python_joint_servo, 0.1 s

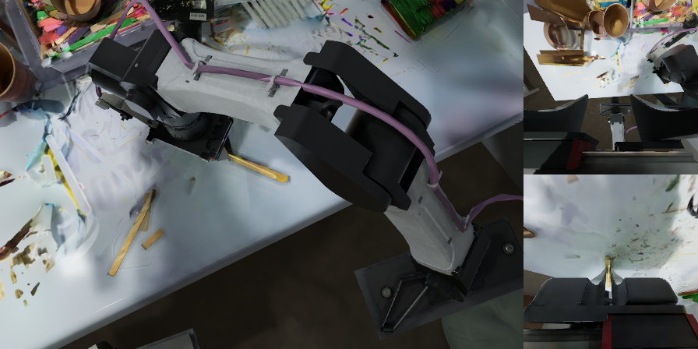R joints 42 121 89 -60 0 -4, 261 4 16, -3 -3 -100, 73 -68 0, 8. L joints 12 85 109 -88 4 9, 268 280 301, 46 2 -89, 4 -100 -1, 87. Camera -1 -1 853, 24 -4 -97, -33 -94 -4
right.servo_j([0.741, 2.118, 1.548, -1.040, 0.004, -0.077])
right.gripper.move(0.008)
left.servo_j([0.206, 1.476, 1.906, -1.529, 0.074, 0.153])
left.gripper.move(0.087)

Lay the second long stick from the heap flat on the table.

right.servo_j([0.742, 2.125, 1.561, -1.029, 0.009, -0.049])
right.gripper.move(0.000)
